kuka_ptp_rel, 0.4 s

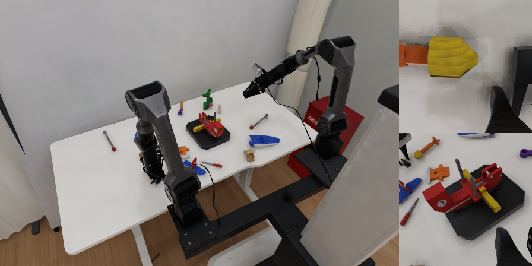R joints -7 104 -57 68 59 -109, 361 -171 206, 23 77 -60, 87 -44 -21, 21. L joints 10 113 -35 -6 15 86, 236 343 14, 0 -1 -100, -94 -34 1, 30. Camera -392 449 840, 66 -33 -68, -45 -89 0

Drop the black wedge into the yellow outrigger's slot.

R: GRIP(20.3)
L: PTP_REL {A1 -0.15, A2 -0.03, A3 0.18, A4 0.40, A5 -0.27, A6 -0.68}
L: GRIP(11.6)
